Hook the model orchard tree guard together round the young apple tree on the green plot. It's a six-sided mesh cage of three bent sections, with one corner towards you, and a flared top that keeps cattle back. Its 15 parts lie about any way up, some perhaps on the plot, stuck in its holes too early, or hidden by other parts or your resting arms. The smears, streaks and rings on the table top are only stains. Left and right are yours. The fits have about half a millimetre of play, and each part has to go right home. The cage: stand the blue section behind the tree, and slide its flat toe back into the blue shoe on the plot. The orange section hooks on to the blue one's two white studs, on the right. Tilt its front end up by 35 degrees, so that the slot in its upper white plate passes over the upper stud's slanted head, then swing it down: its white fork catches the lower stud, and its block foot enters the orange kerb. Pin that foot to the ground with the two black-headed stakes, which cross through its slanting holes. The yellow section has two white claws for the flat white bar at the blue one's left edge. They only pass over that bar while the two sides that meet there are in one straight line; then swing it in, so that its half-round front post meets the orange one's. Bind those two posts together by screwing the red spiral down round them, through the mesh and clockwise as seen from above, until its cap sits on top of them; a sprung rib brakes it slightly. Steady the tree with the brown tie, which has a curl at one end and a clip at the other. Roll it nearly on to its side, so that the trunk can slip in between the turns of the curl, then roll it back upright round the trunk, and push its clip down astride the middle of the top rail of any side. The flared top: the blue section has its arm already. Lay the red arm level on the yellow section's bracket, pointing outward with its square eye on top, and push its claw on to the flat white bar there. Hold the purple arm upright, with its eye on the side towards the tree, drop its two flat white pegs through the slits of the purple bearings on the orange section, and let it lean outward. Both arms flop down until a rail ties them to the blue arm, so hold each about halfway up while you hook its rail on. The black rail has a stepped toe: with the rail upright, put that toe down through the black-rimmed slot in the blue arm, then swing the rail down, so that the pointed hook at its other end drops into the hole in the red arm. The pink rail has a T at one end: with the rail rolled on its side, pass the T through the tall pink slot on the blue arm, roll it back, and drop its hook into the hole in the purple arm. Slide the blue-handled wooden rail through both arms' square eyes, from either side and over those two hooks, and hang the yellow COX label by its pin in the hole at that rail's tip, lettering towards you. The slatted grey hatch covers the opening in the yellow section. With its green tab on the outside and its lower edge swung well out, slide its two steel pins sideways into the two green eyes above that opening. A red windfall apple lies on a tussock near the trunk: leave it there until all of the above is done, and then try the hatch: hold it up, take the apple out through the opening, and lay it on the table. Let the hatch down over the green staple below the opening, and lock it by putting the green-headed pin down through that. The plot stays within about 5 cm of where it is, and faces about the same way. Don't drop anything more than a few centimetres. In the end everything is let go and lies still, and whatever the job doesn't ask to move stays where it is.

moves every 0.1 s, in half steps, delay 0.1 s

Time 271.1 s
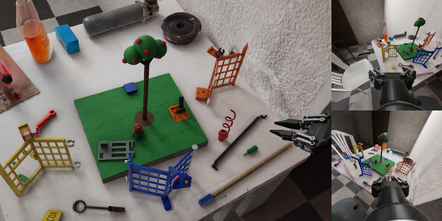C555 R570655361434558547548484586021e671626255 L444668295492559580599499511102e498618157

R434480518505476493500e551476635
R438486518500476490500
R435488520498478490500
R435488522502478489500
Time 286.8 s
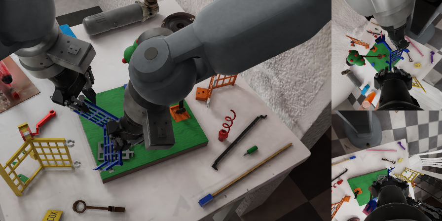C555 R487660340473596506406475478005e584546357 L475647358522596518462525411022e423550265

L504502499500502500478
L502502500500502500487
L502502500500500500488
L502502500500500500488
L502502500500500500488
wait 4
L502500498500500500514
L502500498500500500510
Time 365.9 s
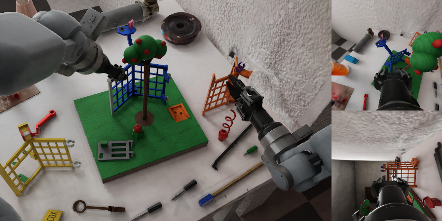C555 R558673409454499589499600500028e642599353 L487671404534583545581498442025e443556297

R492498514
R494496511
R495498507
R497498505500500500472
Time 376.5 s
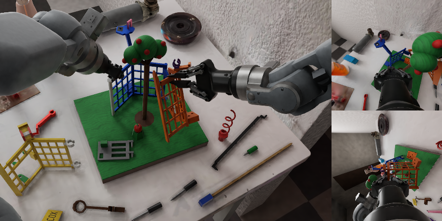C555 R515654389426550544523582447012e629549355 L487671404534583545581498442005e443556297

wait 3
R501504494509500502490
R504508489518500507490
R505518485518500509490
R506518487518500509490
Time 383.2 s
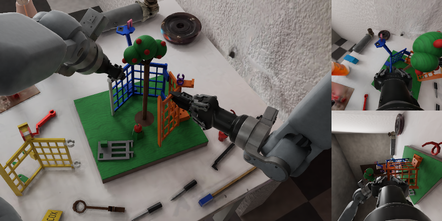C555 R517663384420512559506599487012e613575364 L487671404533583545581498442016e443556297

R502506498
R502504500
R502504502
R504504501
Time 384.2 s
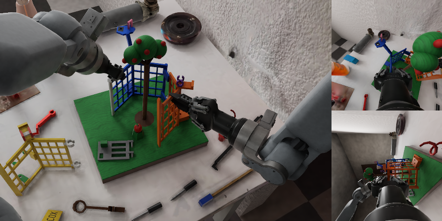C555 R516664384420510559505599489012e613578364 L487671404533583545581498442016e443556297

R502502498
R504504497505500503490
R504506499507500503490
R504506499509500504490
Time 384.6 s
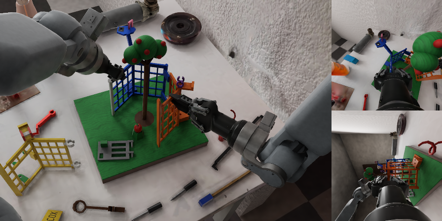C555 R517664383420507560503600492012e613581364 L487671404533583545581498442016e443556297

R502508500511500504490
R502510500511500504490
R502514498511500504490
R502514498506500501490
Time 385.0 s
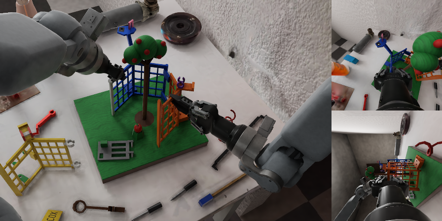C555 R517664383420498560498600501013e612586364 L487671404533583545581498442016e443556297

R502514500
R502514498
R502514498
R502514498
R502514498
R502514498
R502514498
R502510500495498497490
R500504502493496495490
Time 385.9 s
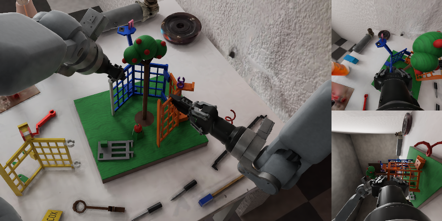C555 R517664383420497560497600501013e612587364 L487671404533583545581498442016e443556297

R501500504491496496490
R499496504491496496490
R500498502
hold
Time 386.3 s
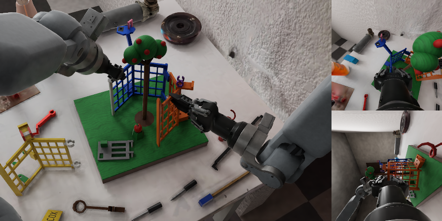C555 R516663384418502557500600496012e613583364 L487671404533583545581498442016e443556297

hold
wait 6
R500496502496496501490
R502494502492494499490
R500492502496496499490
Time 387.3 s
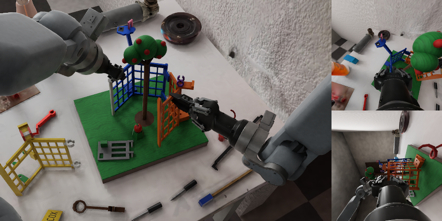C555 R517663384417505555500600492012e613581364 L487671404533583545581498442016e443556297

R500494500
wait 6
R496500499
R495498497
R496498499
hold
hold
hold
R498502498
R498506498502500502490
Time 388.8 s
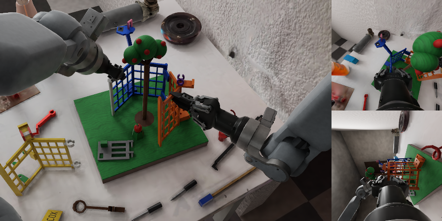C555 R516663384417505555500600492012e613580364 L487671404533583545581498442016e443556297

R498508498
R500508498504500501490
R502504500
R504504501
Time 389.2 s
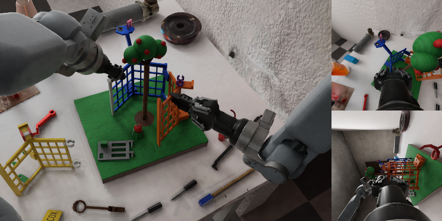C555 R516664384417503555500600494012e613581364 L487671404533583545581498442016e443556297

R502502502
R504504501
R500504500
R495504497
R495504497502500502490
R495504497
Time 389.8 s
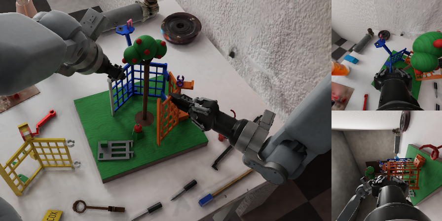C555 R516664384417502555499600495012e613582364 L487671404533583545581498442016e443556297

R498504498
R502506498502500500490
R504508497504500501490
R504508499507500503490
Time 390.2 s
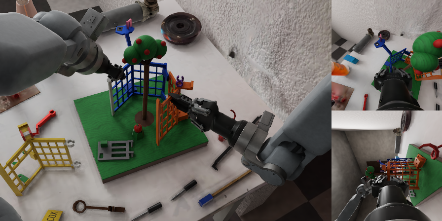C555 R516664383417500555498600497012e612584364 L487671404533583545581498442016e443556297

R504510499509500504490
R502510498511500504490
R502512498511500504490
R500512498511500504490
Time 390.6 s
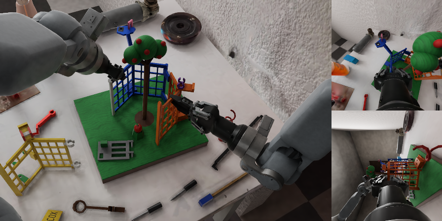C555 R517665383417493555494600504013e612589364 L487671404533583545581498442016e443556297

R500512498507500503490
R498510498
R498510498
R500510498
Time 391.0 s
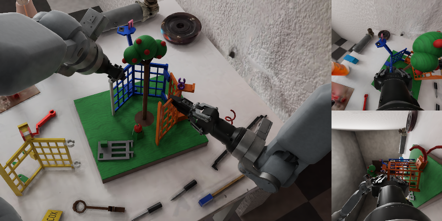C555 R517665383417490555492599507013e611590364 L487671404533583545581498442016e443556297

R500510498
R498510498
R498510498
R500510498
R498506500495498495490
R498502500491498494490
R496498501489498494490
R498496500489498494490
R498494502489496496490
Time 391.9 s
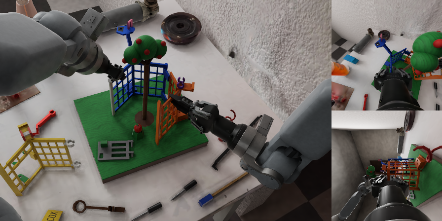C555 R516664384416496554496600501013e612587364 L487671404533583545581498442016e443556297

R498492502489496496490
R500496500493498497490
hold
hold
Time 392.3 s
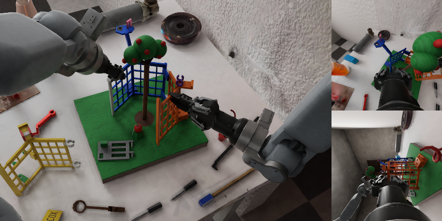C555 R516663384415500553497600496012e612582364 L487671404533583545581498442016e443556297

hold
hold
R502500502
R504498501
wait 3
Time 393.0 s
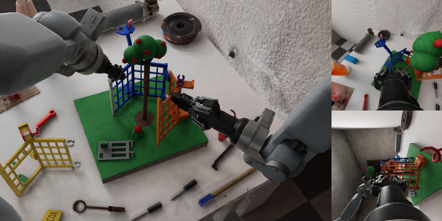C555 R516663384415500553497600496012e613581364 L487671404533583545581498442016e443556297

hold
R500500500496498499490
R498498498489496496490
R498498498491496498490
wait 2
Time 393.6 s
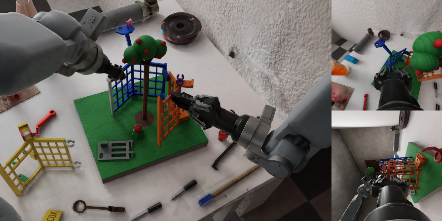C555 R516663384414504551499600491012e613579364 L487671404533583545581498442016e443556297

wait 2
R500504500502500500490
R500506500504500501490
R500508498
R500506498
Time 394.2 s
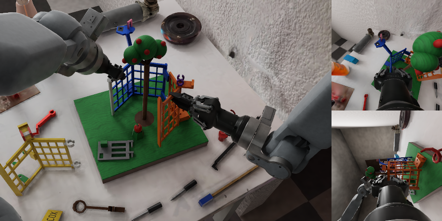C555 R516663384414502551498600493012e613580364 L487671404533583545581498442016e443556297

R502506500502500500490
R504506501e486502503
R504506501e486502503
hold
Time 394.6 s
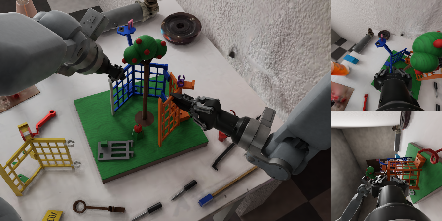C555 R517664383414502551498600493012e612580364 L487671404533583545581498442016e443556297

R496500499
R489500498
R491500496502500502490
R493502495
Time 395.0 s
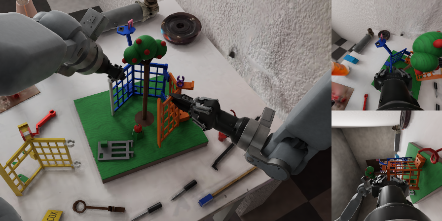C555 R516664383414501551498600494013e611581364 L487671404533583545581498442016e443556297

R497502496
R500502498502500502490
R500504498507500503490
R502506498507500503490
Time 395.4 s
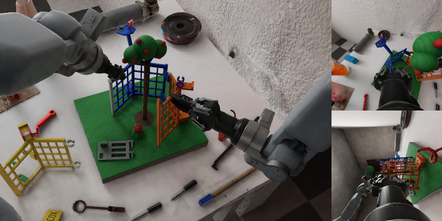C555 R516664383414499551496600496013e611583364 L487671404533583545581498442016e443556297

R502508498509500502490
R500510498511500504490
R500514498511500504490
R502518498511500504490
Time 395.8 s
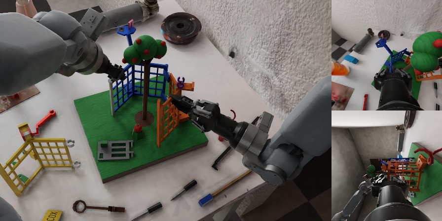C555 R516664383414491551492600504013e610587364 L487671404533583545581498442016e443556297

R502518498506500501490
R502518498
R502518498
R502518498
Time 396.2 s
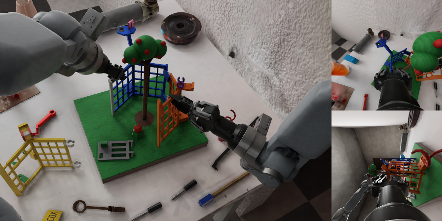C555 R516664383414487550490599507013e610589364 L487671404533583545581498442016e443556297

R502518498
R502518498
R502518498
R502518498
R502512500490502492490
R502504502484502489490
R502498502479500488490
R503492504480500490490
R502494502489500494490
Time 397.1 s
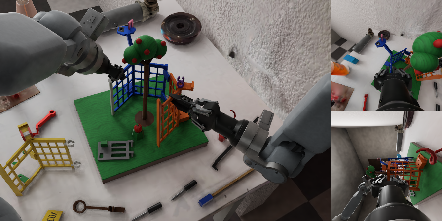C555 R516663383414500551497600495013e611583364 L487671404533583545581498442016e443556297

R502498502
hold
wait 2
R504498501500498500490
R506494501500492502490
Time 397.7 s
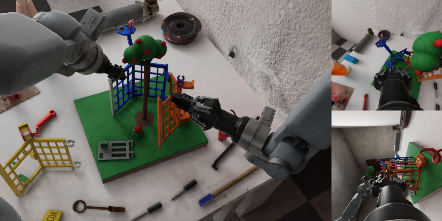C555 R516663383413501549497600493013e611580364 L487671404533583545581498442016e443556297

R504496501503494504490
R503500504
R500504498504500501490
R500504498505500503490
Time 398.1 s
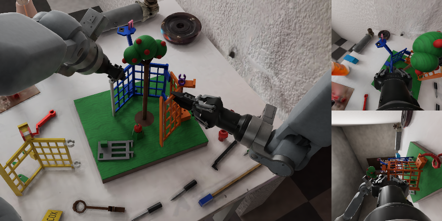C555 R517663384412499548496600495013e611580364 L487671404533583545581498442016e443556297

R500504498507500503490
R500506498507500503490e486518501
R500506498507500505490e486522501
R499510496509500502490
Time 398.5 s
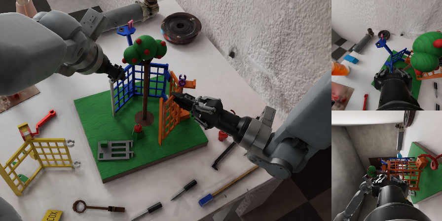C555 R517663384412494548493600500013e610583364 L487671404533583545581498442016e443556297

R500510498509500502490
R498510500509500504490
R500512500509500504490
R500514500509500502490
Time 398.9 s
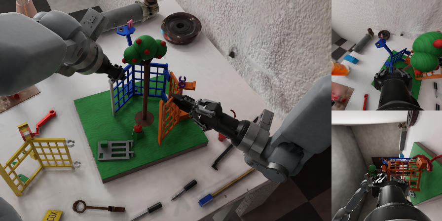C555 R517664383412488547490599506013e609588364 L487671404533583545581498442016e443556297

R500512500
R500500500500500500490
hold
hold
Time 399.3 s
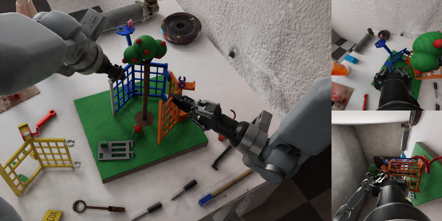C555 R517664383412486546489599508013e608590364 L487671404533583545581498442016e443556297

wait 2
R498502498
R497504496
R495504497
R495504495
R497508494
R497510496
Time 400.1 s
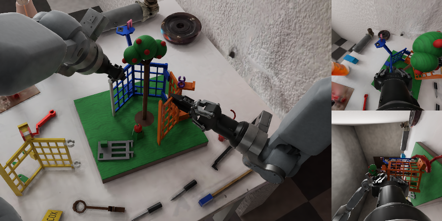C555 R517664383413486546489599508013e608590364 L487671404533583545581498442016e443556297

R498512498
R500514498
R500500500
R500500500500500500490
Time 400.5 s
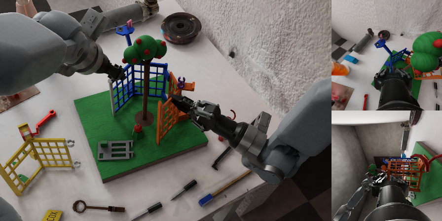C555 R516664383412486546488599508013e608590364 L487671404533583545581498442016e443556297

hold
hold
hold
hold
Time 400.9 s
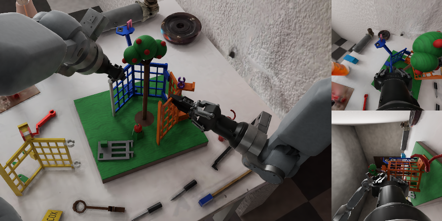C555 R516664383412486546488599508013e608591364 L487671404533583545581498442016e443556297

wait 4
R498500498498500502490
R496502499
R496500499499500504490
hold
hold
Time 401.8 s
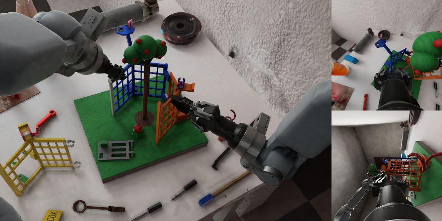C555 R516665383413484547486599508013e609592364 L487671404533583545581498442016e443556297

R497498496
R497498496
R497498496
R497498496
R497498496
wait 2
R500500498
R502504498500498498490
R502506500
R502508500
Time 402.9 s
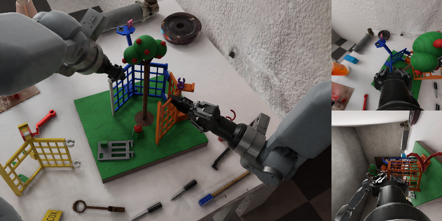C555 R516665383413484546486599508013e609592364 L487671404533583545581498442016e443556297

R502508500
R502508500
R502508500
R502508500
R502508500
R502508500
R502508500
R502508498
R502508500
R504508501502498498490
R506508501
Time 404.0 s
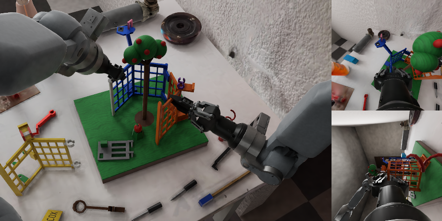C555 R516665383412484545486599508013e609593364 L487671404533583545581498442016e443556297

R507510503
R507508503
R505508503
R505508503
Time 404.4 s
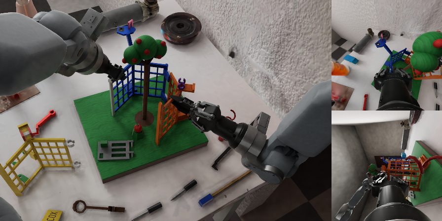C555 R517665383412484544486599509013e609593364 L487671404533583545581498442016e443556297

R505508503
R505508503
R505508503
R505506503
R504506501
R505506503502500498490
R505504503
R505504503504498499490
R505504503
R503502506
R503502506
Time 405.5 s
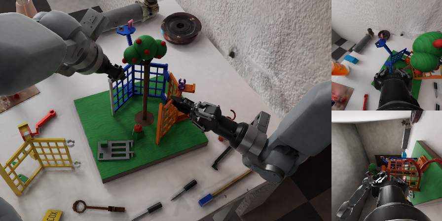C555 R517665383411483543486598510013e609593363 L487671404533583545581498442016e443556297

R503502506
R503502506
R503502506
R503502504
R503502504
R503502504
R503502504
R503502504
hold
R500502502
R500502502500500500514
R500502502500500500512
R500502502500500500510
hold
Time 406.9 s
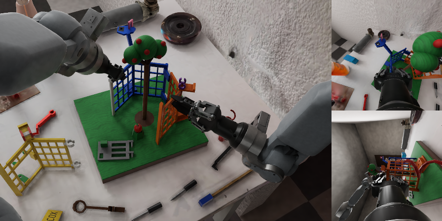C555 R517666383411483543486599510023e609593363 L487671404533583545581498442016e443556297

hold
R500496500
R500496500
R500496500
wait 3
R520502488 L494482491
R541506478 L486466480
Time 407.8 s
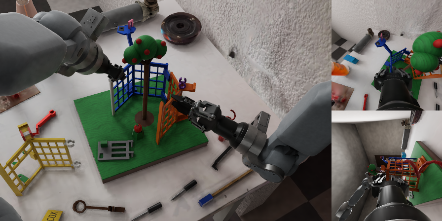C555 R519666382411483543486598511023e612593363 L486669403533583545581499442016e442554295

R553514476493504497506 L481456477
R548510473489504498506 L485462474
R538504473480508493500 L493478483
R528500476472510491500 L497494492
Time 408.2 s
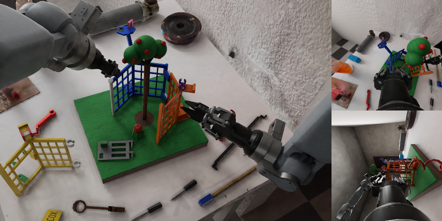C555 R528667379413489548489599503028e619591362 L483662400533583545582499442016e440551292

R524496475467512488500 L501502494
R524494475465510486500 L499502496
R523494471465508486500
R524494473465508488500e513428495
